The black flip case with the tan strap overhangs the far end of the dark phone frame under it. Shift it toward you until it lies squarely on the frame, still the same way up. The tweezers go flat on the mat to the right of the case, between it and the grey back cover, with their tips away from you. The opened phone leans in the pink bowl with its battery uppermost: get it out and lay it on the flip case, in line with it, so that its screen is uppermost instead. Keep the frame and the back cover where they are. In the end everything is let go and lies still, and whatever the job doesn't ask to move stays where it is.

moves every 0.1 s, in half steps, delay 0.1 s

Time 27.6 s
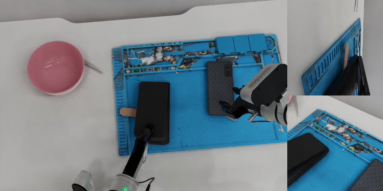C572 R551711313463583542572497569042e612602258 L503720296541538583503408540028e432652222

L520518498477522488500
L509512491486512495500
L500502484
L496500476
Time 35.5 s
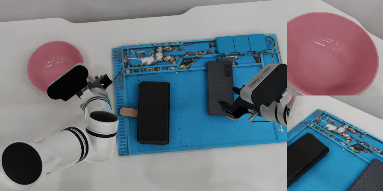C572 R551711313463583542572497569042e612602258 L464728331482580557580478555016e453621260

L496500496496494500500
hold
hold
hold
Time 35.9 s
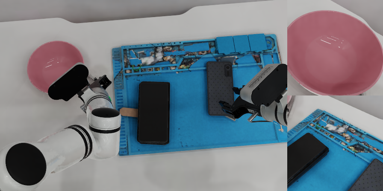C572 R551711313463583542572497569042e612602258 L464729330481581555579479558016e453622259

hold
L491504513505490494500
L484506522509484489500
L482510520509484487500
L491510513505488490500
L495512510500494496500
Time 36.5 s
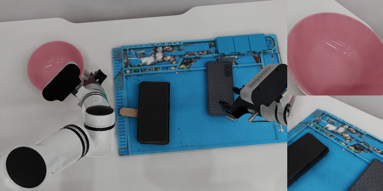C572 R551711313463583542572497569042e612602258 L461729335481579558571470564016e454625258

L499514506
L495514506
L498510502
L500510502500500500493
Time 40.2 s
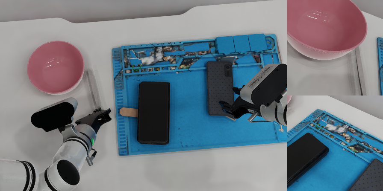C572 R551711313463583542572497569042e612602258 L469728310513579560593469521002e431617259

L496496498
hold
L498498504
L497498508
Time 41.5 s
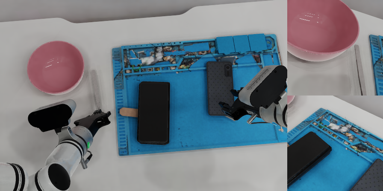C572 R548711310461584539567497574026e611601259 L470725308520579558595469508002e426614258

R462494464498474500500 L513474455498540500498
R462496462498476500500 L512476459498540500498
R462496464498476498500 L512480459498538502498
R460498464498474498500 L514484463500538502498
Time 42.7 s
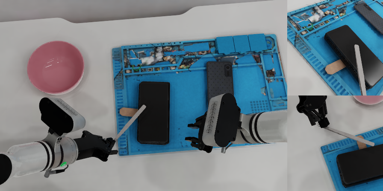C572 R523710289450586511519498598025e591592273 L480717286556580522567471431002e404613244

R453504469500474498500 L521500470496536498498
R451506467498474498500 L523498472498536498498
R451506469498474498500 L523498470498536498498
R472502483500484500500 L516498484498522498498
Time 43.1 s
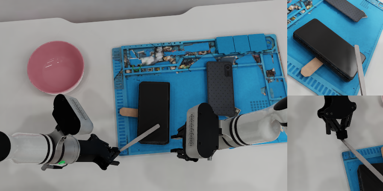C572 R513710283449586501500499600025e580591277 L483718279560580504545470416002e406618243

R476502483500486500500e475502505 L515496488498518498498
R476504483500484498500 L516498486500522500498
R468504481500482500500 L520496484500524498498
R483504488500490500500 L513498491500514498498
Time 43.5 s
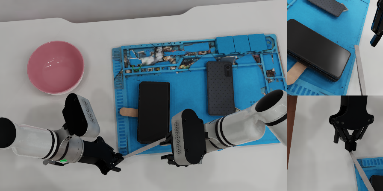C572 R508711280450586496491499600025e573590278 L485717276560580495533470410002e409619245

R487502491500492500500 L511498493498510500498
R487502491500492498500 L511498491500512500498
R485502490498492500500 L513498491500512498498e514512503
R487502491498492500500 L511498491498512498498e512512503
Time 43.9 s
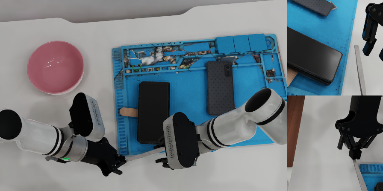C572 R506711278450586493487500599025e569590279 L486717275559580491526470408002e412620247

R489502491500492500500 L509498491498510498498
R485502490500492500500 L509498493500510500498
R487502491500492500500 L511498493500510500498
R492502495 L509500495500506498498
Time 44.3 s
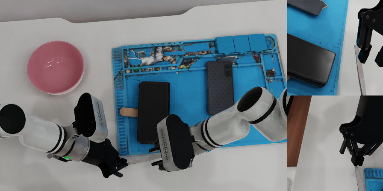C572 R503711277451586491482500598025e566590279 L487717274558580486519470407002e414621248

L504500496
L504498498
L506498501
L506498501
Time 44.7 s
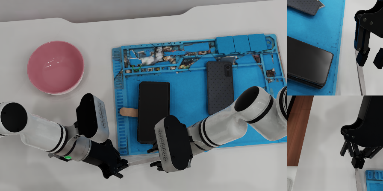C572 R503712277451586491481500598025e565591279 L487718273558580486518470406002e414621248

L506498499
L504498498
hold
hold
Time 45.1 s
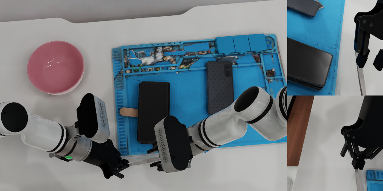C572 R503712276451586490481500598025e564591279 L488717273559579485518469406002e414622248

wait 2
R494510499
R490518499
R490520497
R492518499
R494510499
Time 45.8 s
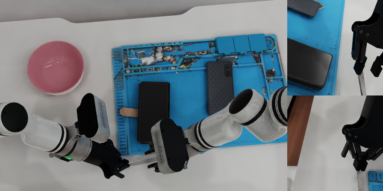C572 R501715276451587490480500598025e563594279 L488717273559579485518469407002e414622248

R498510500
R498512502
R498516502
R498516500
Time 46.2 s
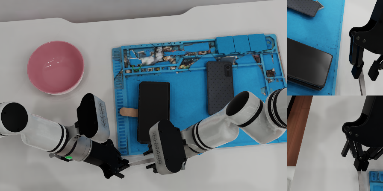C572 R500717276451587490481500598025e562596279 L488717273559579485518469407002e414622248

R500510498
R500504500500500500488
R500502502500500500488
R500500498500500500492
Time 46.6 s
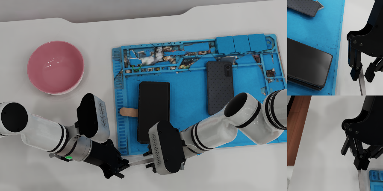C572 R500719276451587490480500598014e562597279 L488717273559579485518469407002e414622248

hold
hold
hold
hold
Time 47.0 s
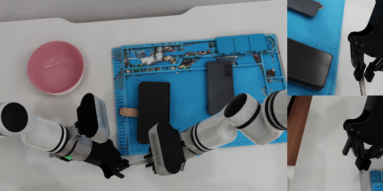C572 R500719276451587490480500598013e562598279 L488717273559579485518469407002e414622248

R500500502500502500487
R500500500500502500487
R500500500500500500492
R500500500500500500492
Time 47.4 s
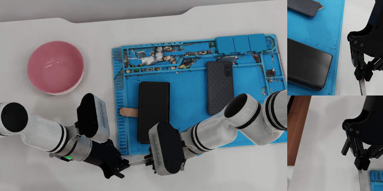C572 R500719276451587491481500598009e562598279 L488717273559579485518469406002e414622248

R500500500500500500492
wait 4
L500500500500500500516
L500500500500500500516
L500500500500500500513
hold
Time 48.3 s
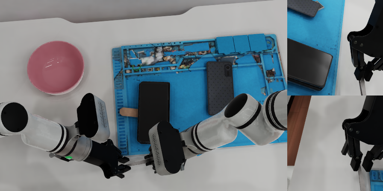C572 R500719276451587491481500598009e563598279 L488717273559579485518469406016e414622248

hold
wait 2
R512500503 L488484503
R525500507500502500492 L475468505
R530500517500520500492 L455464507500492500500
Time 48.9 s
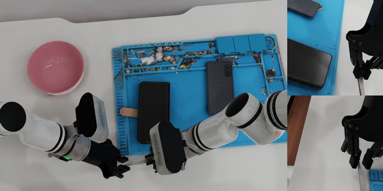C572 R502718277451587491481499598009e565598279 L486715274559579485518469407017e411620247

R528500525500534500492 L445470502500482500500
R525498529498540500492 L436482497500474502500
R525498531500540500492 L434486495502470500500
R523498531500540500492 L432488493502468500500
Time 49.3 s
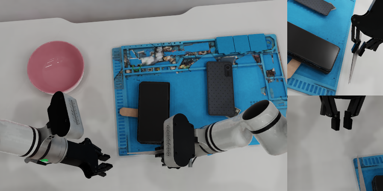C572 R508718283450587504507499600009e577601277 L474710274561579495533470411017e402614239

R523498529500540500492 L430490493500466500500
R523498529500540502492 L432488495500466500500
R525500529500540502492 L430488495500466500500
R523500531500538500492e536532478 L458492496500480500500
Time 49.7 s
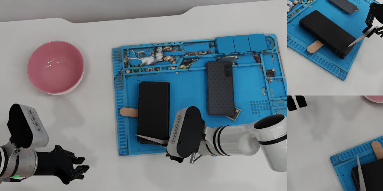C572 R513718289454587519538500592009e589608272 L459708272560580511555469422017e393610227

R521500532502538500492e524530480 L484498498500494500500
R519502530502538500492
R519504526500538500492
R517504528500538500492
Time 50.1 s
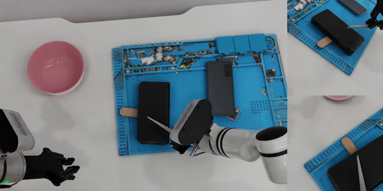C572 R517719295460587530560499580009e593614268 L458708272560580512556470423017e391609224

R517506528502538500492
R515508528502538502492
R515508528500538502492
R515508530500538500492
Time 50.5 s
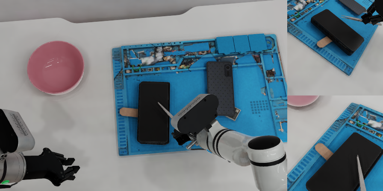C572 R521720301469586540580500561009e593622265 L459708272560579511556469423017e391609224

R515510530502538500492
R515512528502538500492
R515514528500538500492
R513512529500538500492
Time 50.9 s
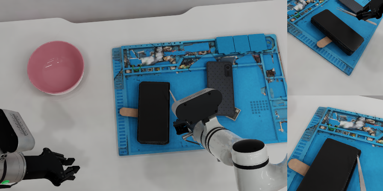C572 R524723307483586548594500533009e587630262 L459708272560579511556469423017e391609224

R513512529502538500492
R513512529502538500492
R513512529500538500492
R509518525500532500492
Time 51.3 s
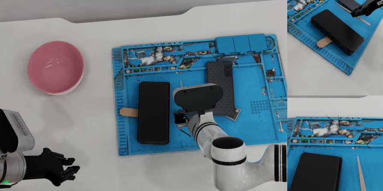C572 R527725312495586551600500509009e581635261 L459708272560579511556469423017e391609224

R506522517500524500492
R507520513502518498492
R503514510502508498492
R500514504
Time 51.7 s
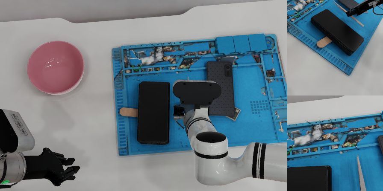C572 R528729315503586552600499496009e575638260 L459708272560579511556469423017e391609224

R498514502
R498516500
R500516498
R500514498
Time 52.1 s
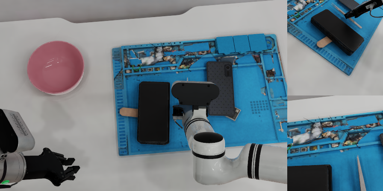C572 R528732315502586552600499497009e574639260 L459708272560579511556469423017e391609224

R500508500
hold
hold
hold
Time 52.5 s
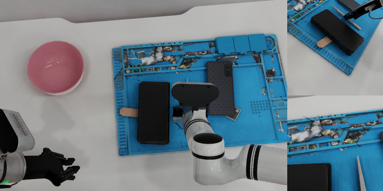C572 R528733315502586552600499497009e573639259 L459708272560579511556469423017e391609224

R500500500500500502514
R500500500500500500510
R500498500500500500507
R500496500
R502464500
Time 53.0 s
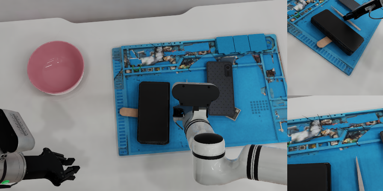C572 R528732315502586552600500497018e575638260 L459708272560579511556469423017e391609224

R510436501
R536422506
R564426503
R586430505
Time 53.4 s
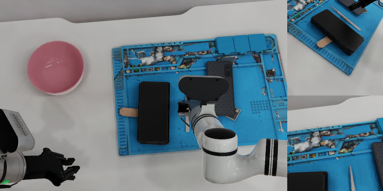C572 R535719315502586552600500497018e583633262 L459708272560579511556469423017e391609224

R586432501
R552460501
R518488500
R496500496
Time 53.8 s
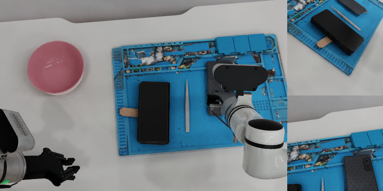C572 R546710316502585552600499497018e595626262 L459708272560579511556469423017e391609224

hold
hold
hold
hold
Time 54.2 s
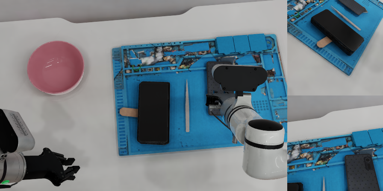C572 R545710316502586552600500497018e595626262 L459708272560579511556469423017e391609224

hold
hold
hold
hold
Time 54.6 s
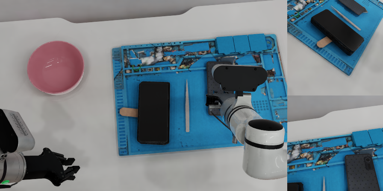C572 R545710316502586552600500497018e595626262 L459708272560579511556469423017e391609224

hold
hold
hold
hold
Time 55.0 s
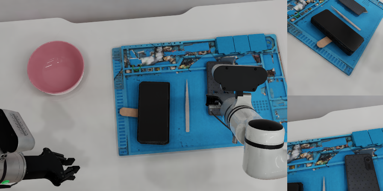C572 R545710316502586552600500497018e595626262 L459708272560579511556469423017e391609224

hold
hold
hold
hold
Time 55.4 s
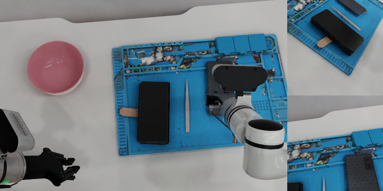C572 R545710316502586552600500497018e595626262 L459708272560579511556469423017e391609224

done
